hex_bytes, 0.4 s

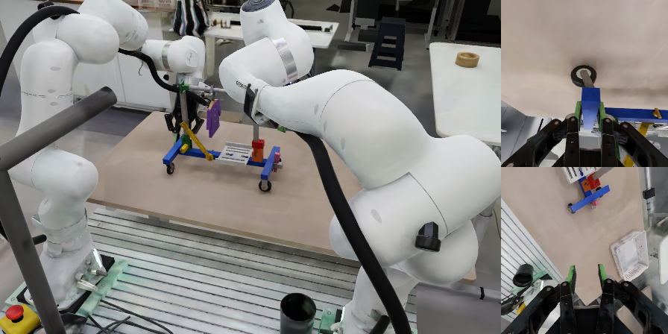R 88 522 992, 21 92 33, 57 -40 72, 38. L -234 765 1304, -13 86 -49, 96 0 -26, 23. Camera 829, 0 55 83, 100 0 0

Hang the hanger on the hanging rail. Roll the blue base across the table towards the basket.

79472398B7AA7DE7FD89B800800800800800800FFF
